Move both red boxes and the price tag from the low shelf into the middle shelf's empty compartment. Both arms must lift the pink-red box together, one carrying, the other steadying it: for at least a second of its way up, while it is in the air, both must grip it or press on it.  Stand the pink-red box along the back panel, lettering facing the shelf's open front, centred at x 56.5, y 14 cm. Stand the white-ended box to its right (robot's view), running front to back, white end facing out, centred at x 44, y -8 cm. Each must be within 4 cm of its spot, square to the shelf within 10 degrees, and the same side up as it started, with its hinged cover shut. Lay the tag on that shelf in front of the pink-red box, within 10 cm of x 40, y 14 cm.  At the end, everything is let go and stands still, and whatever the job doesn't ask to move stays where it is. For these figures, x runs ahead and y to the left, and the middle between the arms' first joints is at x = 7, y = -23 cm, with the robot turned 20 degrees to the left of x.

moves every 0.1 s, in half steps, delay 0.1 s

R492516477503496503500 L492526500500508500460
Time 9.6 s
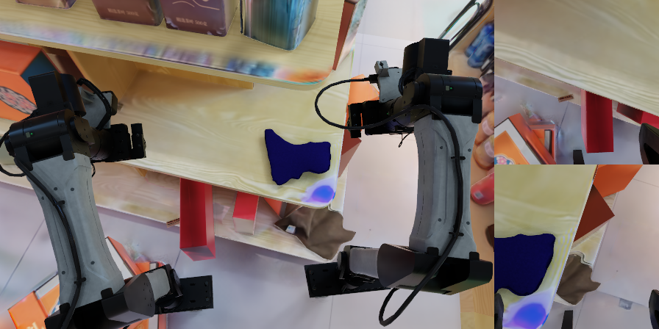C562 R564640350494589545600502508098 L429638333497587549600498510098

R484532452508492508500 L486552498499514498460
R474534433513488512500 L482568497499522498479
R479512447516490510500 L494544498503522497500
R473514452516488510500 L498542499505526497500
R469528454514486510500 L496544501507528496500
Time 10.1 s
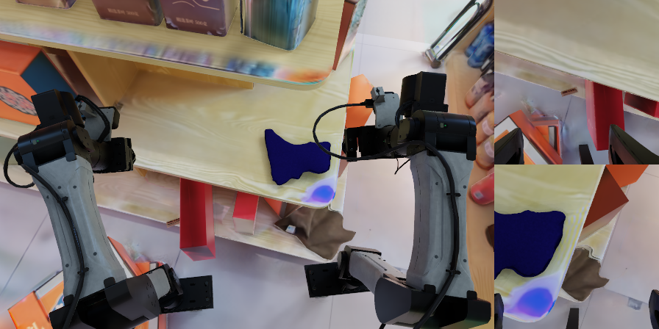C562 R561648340488587548599507512098 L424651333501589546600497502057

R461540442513484512500 L492560498505530495500
R470522457513488507500 L498542501505524495500
R460520465513488507500 L501542502507526496500
R447526467511486507500 L497548503509526496500
R437536456510486509500 L494564498508528494500
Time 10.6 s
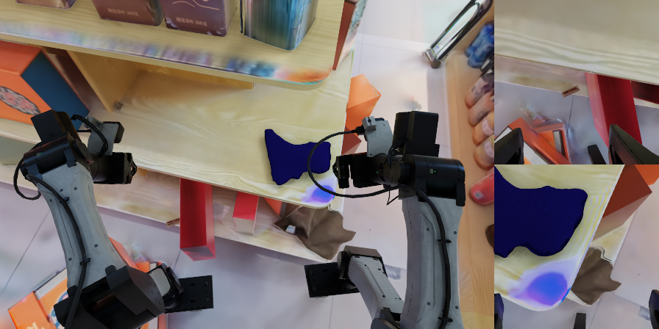C562 R554656330480584551597510522098 L421664331508589545599496490057

R459522468509494506500 L498542499508524494500
R459520477505500503500 L499542502508526494500
R446520484504500501500 L497550505510526494500
R437528479502500501500 L494568500506528493500
R464518488504512501500 L498550501506524493500
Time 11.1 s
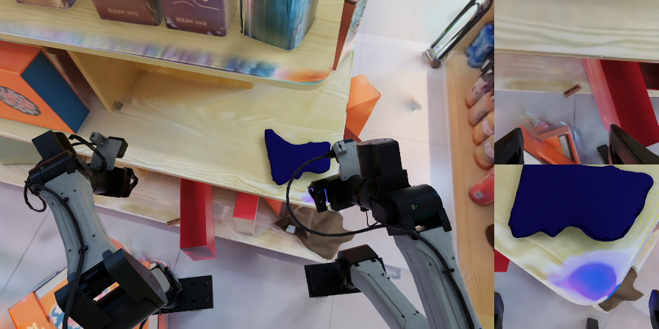C562 R539663323470582549592512537098 L418676330515589544597494478057

R469518492504516501500 L498548501507524496500
R458520493506516502500 L495552503509524496500
R445524490506512502500 L494568498508526494500
R466516497506516500500 L500552500506522493500
R465520499506520500500 L501550498508522494500
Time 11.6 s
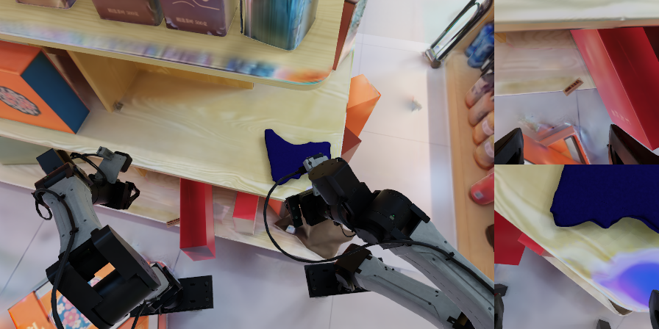C562 R527669318469582548591511540098 L415690328522589541594492466057

R456524495510518501500 L498552501512524495500
R443532489508516500500 L497566497510524492500
R464522497508518500500 L502550499508520492500
R465524499510520503500 L502548501510522494500
R458528495514518504500 L499554504514522495500
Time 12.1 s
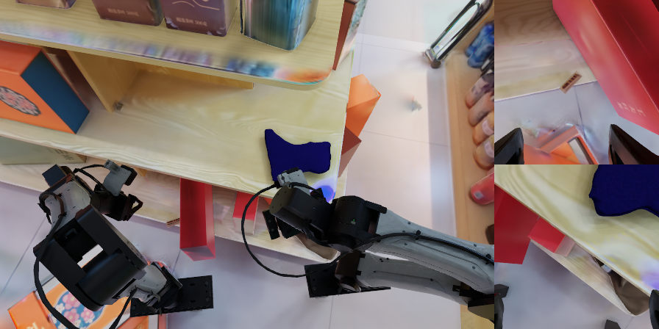C562 R517676314472582550592508539098 L413701327528588539589492455057

R447538488514516504500 L498568499512524495500
R464528497510516501500 L505552497508520492500
R470534504512516503500 L506548502510520494500
R465540507514516508500 L502554509512520495500
R462558504514514504500 L503568505510522494500
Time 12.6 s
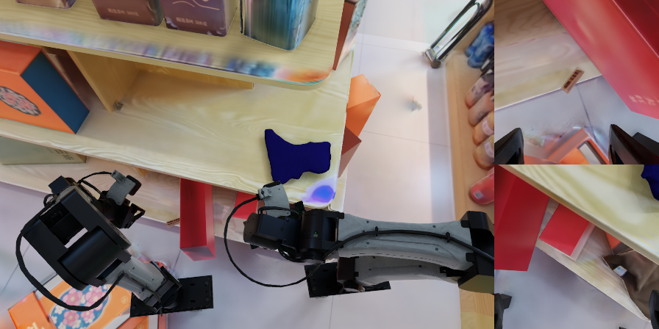C562 R506685311474580554593507535098 L411715326533587538583493444057

R478544506511512499500 L508552502508518492500
R479542509512514501500 L509550504510518494500
R472548511514514504500 L505554512512520495500
R470566511514514502500 L507568512510520494500
R485548510512512501500 L508550508508516494500
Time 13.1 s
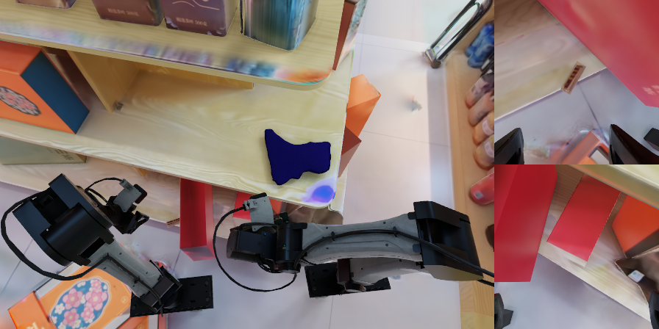C562 R499699311477578558595505530098 L411729326538586534575492434057

R486546513514512502500 L507546514512516495500
R479550517515514504500 L503552521513518497500
R479568517516516500500 L505566522511522497500
R490550514513512499500 L500546523511518497500
R490546522514514502500 L494544530515518500500
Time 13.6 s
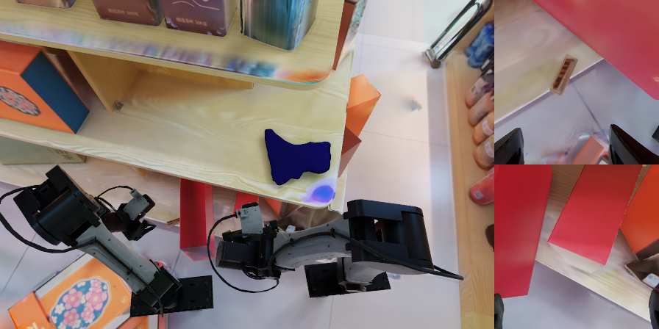C562 R495713312482576563597503524098 L413742324544585529568490427057

R484548531517516505500 L495550536516518500500
R486562536516518500500 L499562535515520500500
R492544531515516500500 L505548528513518497500
R486526536516516502500 L503538530513516499500
R477514541514514508500 L498532531515514500500
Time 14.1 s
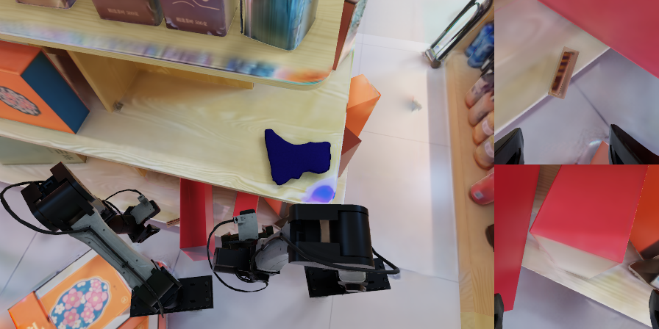C562 R494726315487573567598500519098 L412754326546585527560493421057

R477514541514514508500 L498532531513512499500
R482510539514512504500 L502528525511510497500
R483506533514510504500 L502522525511510497500
R482500530513510506500 L499518527511508499500
R482498528511508505500 L499514527513506499500
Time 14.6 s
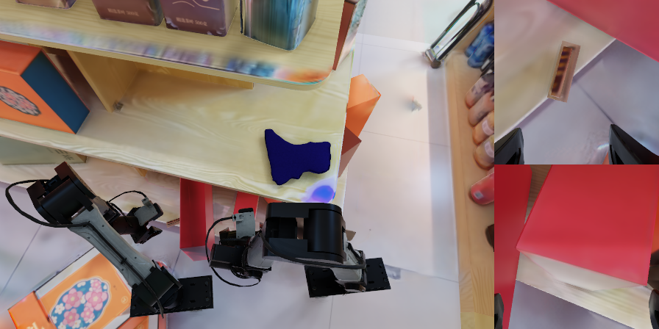C562 R492731319490570570599501514098 L412760327547585525556494417057

R482498528511508505500 L502514525511506499500
R482498528511508505500 L502514523509506496500
R485500527512508503500 L502514523509506496500
R485496525510508503500 L500510525511506497500
R486492521509506504500 L500504523509504496500
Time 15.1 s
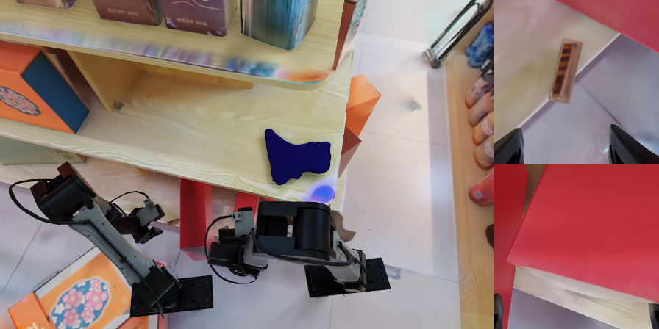C562 R491734321492569571599500511098 L412763327547585525553495416057

R485488519509506504500 L500500523509502498500
R487488517509504504500 L500498523511502499500
R487488517509504504500 L501498521509502496500
R490488516509504504500 L503498519507502496500
R493490513508504502500 L501500519507500498500
